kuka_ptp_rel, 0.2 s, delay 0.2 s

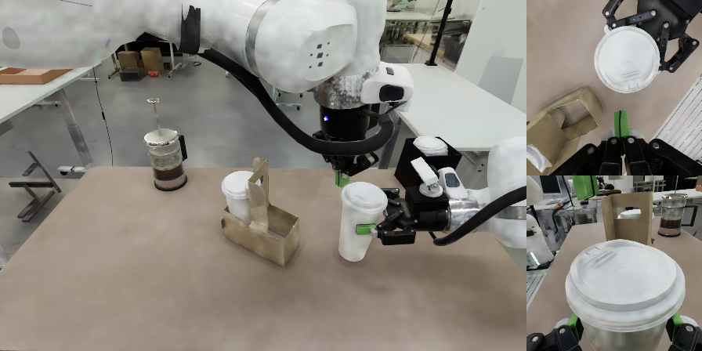R joints 81 -60 -85 -159 45 151 -125, 395 -188 137, 12 98 -18, 99 -12 0, 78. L joints -38 9 -19 -96 4 116 -1, 372 -139 250, 10 -16 -98, -83 -56 0, 0. Camera -64 5 569, 81 0 -58, 1 -100 1

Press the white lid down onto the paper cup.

R: PTP_REL {A1 1.58, A2 -0.13, A3 -0.50, A4 0.38, A5 0.15, A6 0.25, A7 -0.24}
L: PTP_REL {A1 0.02, A2 0.15, A3 -0.01, A4 -0.56, A5 0.04, A6 0.76, A7 -0.04}
L: GRIP(0.0)
